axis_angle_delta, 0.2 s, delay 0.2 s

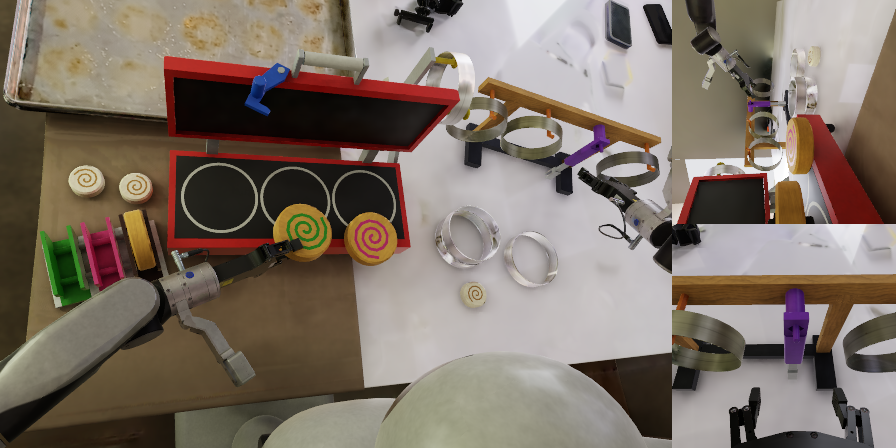R 461 -621 178, 76 -20 -62, -26 -96 0, 69. L 339 40 139, 34 -93 -14, -12 10 -99, 27. Camera 153 203 864, 29 -31 -91, -11 -95 29

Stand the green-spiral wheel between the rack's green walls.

right position: 0.0 0.0 0.0; gripper: 6.9
left position: -0.1 0.1 1.5; rotation: -0.08 -0.96 -0.26 0.4; gripper: 0.0
